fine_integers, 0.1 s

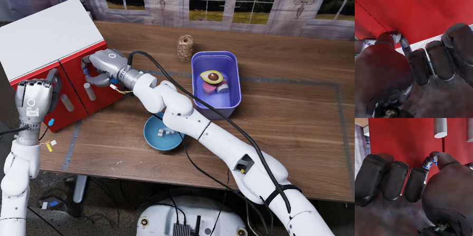R 555 409 287, 0 67 -74, -91 -31 -28, 0, tips -45 -158 227, -45 -162 227, -22 -139 132, -6 -145 127, 10 -152 120. L 525 475 321, 92 3 -39, 38 15 91, 0, tips -44 165 216, -46 170 217, -24 151 121, -4 154 117, 18 153 117. Camera 25 59 1118, 44 5 -90, 11 -99 0
55465,40920,28708,-20791,13365,5163,0,-4535,-15842,22691,-4510,-16159,22692,-2202,-13936,13200,-613,-14493,12674,1043,-15249,12013,52465,47487,32092,13465,16077,9337,0,-4431,16452,21577,-4565,17005,21668,-2419,15071,12094,-431,15417,11716,1769,15321,11687

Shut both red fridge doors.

55441,40902,28750,-20758,13409,5120,0,-4571,-15788,22730,-4491,-16110,22663,-2203,-13938,13197,-606,-14481,12688,1043,-15249,12013,52439,47456,32115,13408,16131,9382,0,-4440,16438,21585,-4559,16990,21661,-2422,15076,12086,-428,15413,11723,1769,15321,11686
